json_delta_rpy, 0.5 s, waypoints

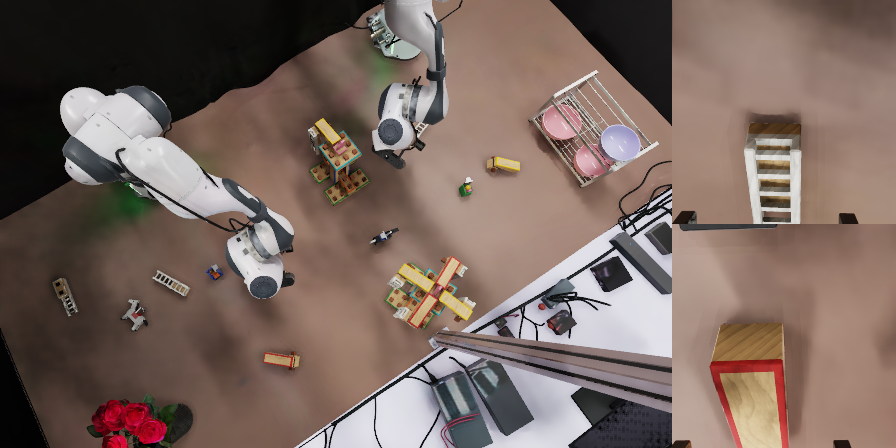R 414 -297 57, -46 16 -87, -34 -94 0, 65. L 350 304 75, -15 47 -87, -94 -34 -3, 66. Camera 724 -233 1329, -19 12 -97, 53 85 0

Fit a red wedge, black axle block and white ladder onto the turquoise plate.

{"right": {"position": {"x": -5.7, "y": 6.8, "z": -29.5}, "rotation": {"roll": 0.3, "pitch": -0.3, "yaw": 1.0}}, "left": {"position": {"x": -0.3, "y": 4.0, "z": -38.4}, "rotation": {"roll": 0.0, "pitch": 1.1, "yaw": 0.7}}}
